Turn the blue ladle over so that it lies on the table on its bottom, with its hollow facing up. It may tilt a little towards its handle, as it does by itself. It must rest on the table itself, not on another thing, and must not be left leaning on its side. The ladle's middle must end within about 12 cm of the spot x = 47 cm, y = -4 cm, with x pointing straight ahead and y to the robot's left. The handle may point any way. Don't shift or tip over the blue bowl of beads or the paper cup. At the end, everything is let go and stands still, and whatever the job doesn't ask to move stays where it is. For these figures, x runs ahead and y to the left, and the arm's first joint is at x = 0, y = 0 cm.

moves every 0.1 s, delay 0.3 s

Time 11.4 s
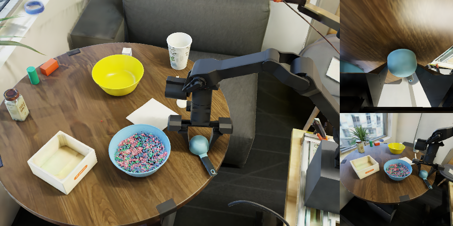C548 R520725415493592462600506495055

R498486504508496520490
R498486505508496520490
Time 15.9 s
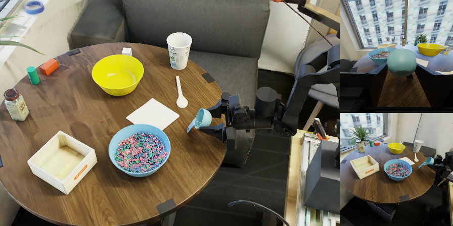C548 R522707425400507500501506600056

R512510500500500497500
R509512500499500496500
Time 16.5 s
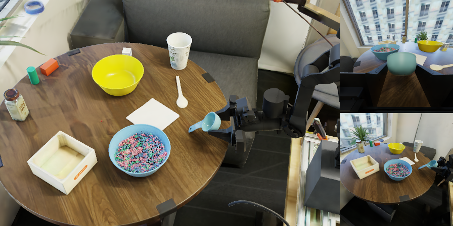C548 R528711424401513500501506600056

R502512500500500497500
R500511500499500497500
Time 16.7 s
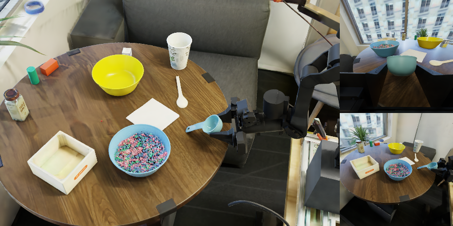C548 R529715424401517500501506600056

R500510500500500497500
R500509500
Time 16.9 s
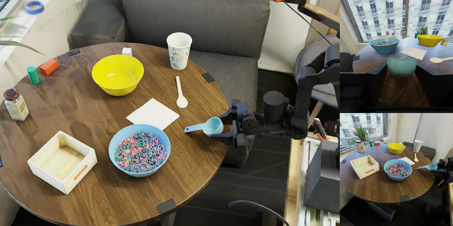C548 R530717424402519500501506600056

R500509500500500498500
R499506500
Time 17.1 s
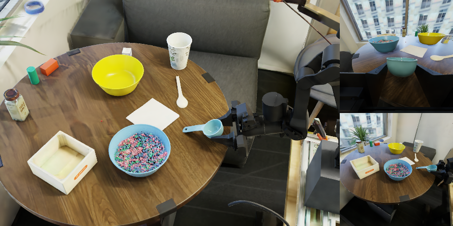C548 R530718424402520500501507600056

R500506501500500498500
R500506501
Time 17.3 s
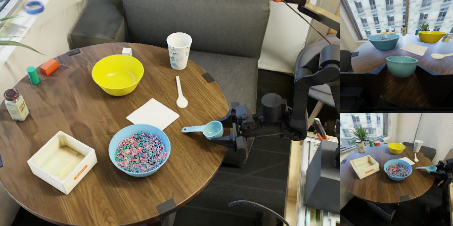C548 R530720424402521500501506600056

R500506500500500498500
R500506500
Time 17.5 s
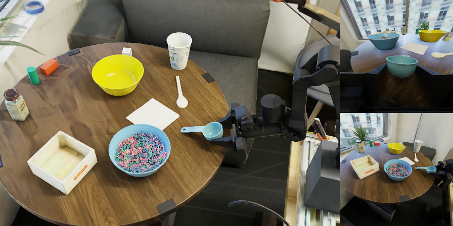C548 R530721424403522500501506600056

R500506500499500498500
R500505501
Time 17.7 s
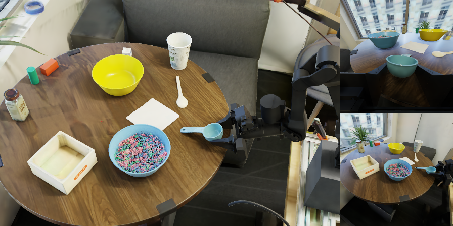C548 R530722424403523500501506600056

R500505501500500498500
R499505500
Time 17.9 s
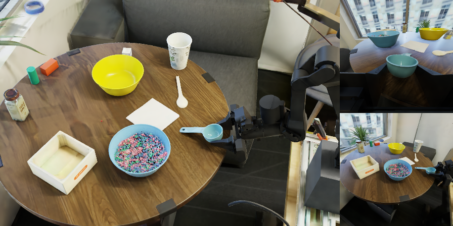C548 R530723424403524500501506600056

R500506500500500498500
R500506501
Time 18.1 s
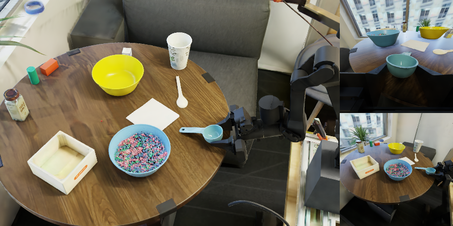C548 R530724424403526499501506600056

R500506501500500498500
R500506500
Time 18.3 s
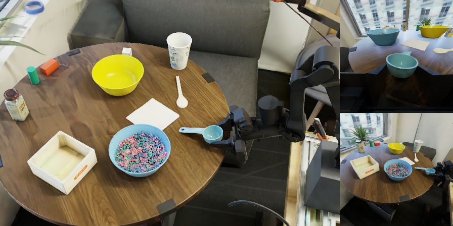C548 R530725424404526499501506600056

R500503500
hold
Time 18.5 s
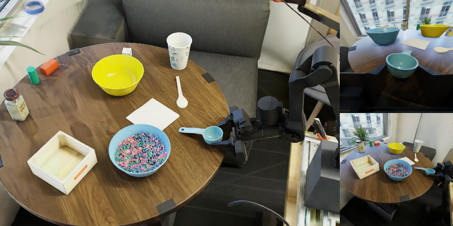C548 R530726424404527499501506600056

hold
hold
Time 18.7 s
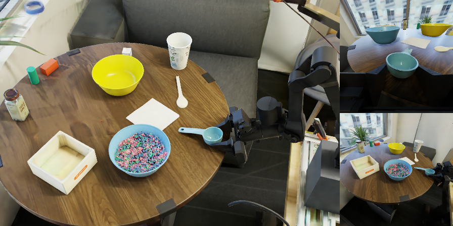C548 R530726424404528499501506600056

hold
hold
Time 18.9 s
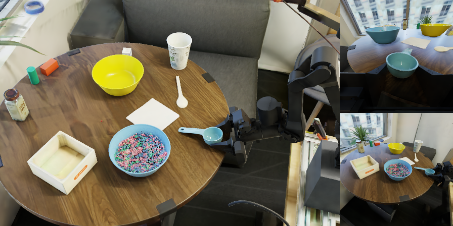C548 R530726424404528499501506600056

R500501500500500500531
R499500501500500500531
R499499501500500500520
hold
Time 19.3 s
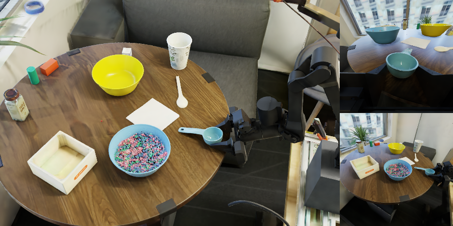C548 R530727424404528499501506600066

hold
hold
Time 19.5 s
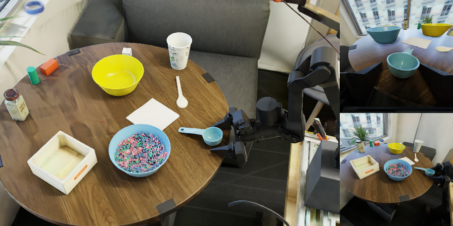C548 R530726424404528498500506600087

hold
R504495500
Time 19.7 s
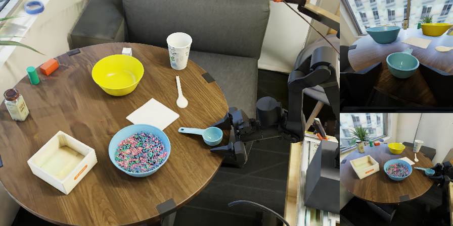C548 R530726424404528499501506600086

R506490500
R508488499
R508487499
R509487499
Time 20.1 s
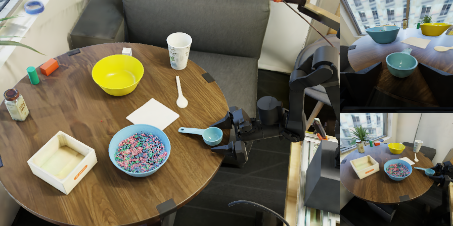C548 R531725424404528500501506600086

R505491499
R504492499
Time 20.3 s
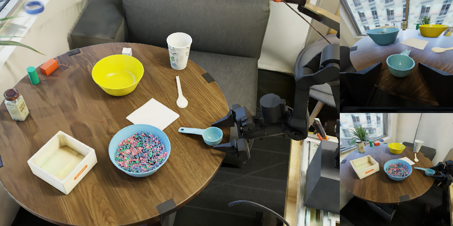C548 R533722424404528500502506600086

R506489499
R508487499
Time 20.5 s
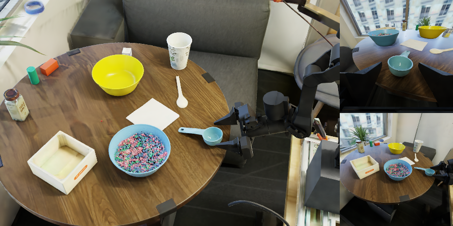C548 R534720425404528500502506600086

R507487499
R507486499
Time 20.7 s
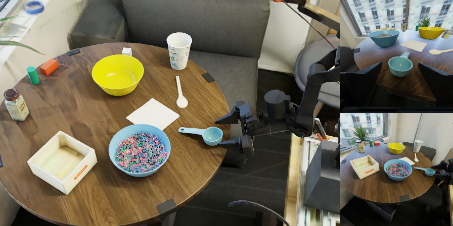C548 R535718425404528500502506600086

R507486499
R506489499
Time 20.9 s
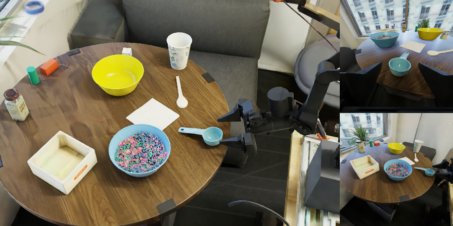C548 R536716424404528500502506600086

R502494500
hold
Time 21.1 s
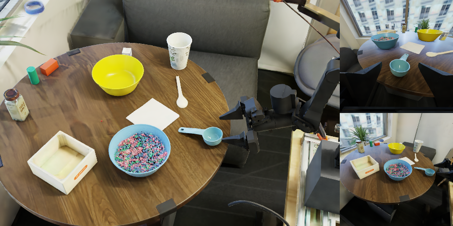C548 R538713425404528500502507600086

hold
hold
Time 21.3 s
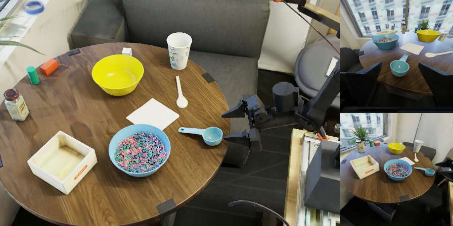C548 R539712425404528500502507600086

hold
hold
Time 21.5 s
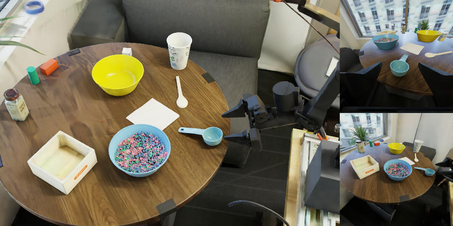C548 R539712425404528500502507600086

hold
hold
